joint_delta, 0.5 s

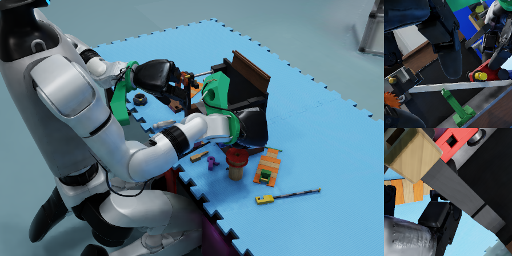R joints -19 -15 8 12 -29 31 4, 380 -120 94, 22 65 -73, 97 -20 12, 20, tips 7 72 125, 4 102 118, -42 46 51. L joints -30 40 -72 -22 77 31 -3, 278 -3 125, 58 -5 -81, -31 91 -28, 51, tips -8 -57 130, -9 -116 125, -46 -48 60. Camera -94 -681 655, 41 67 -62, 85 -53 0

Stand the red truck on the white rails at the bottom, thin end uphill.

R507505504468492538510480t500500500i500500500m500500500 L500500500500500500500506t500500500i500500500
